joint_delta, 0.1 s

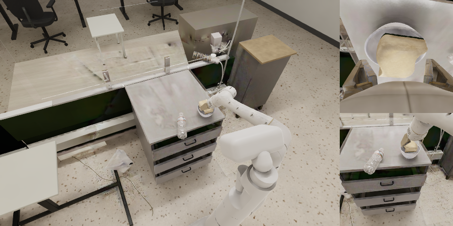R joints 8 11 20 73 -14 65 -164, 645 -125 99, 51 11 -86, -20 98 0, 105. Camera -174 435 1138, 62 -21 -76, -32 -95 0

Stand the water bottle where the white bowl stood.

R524482490450515582517501
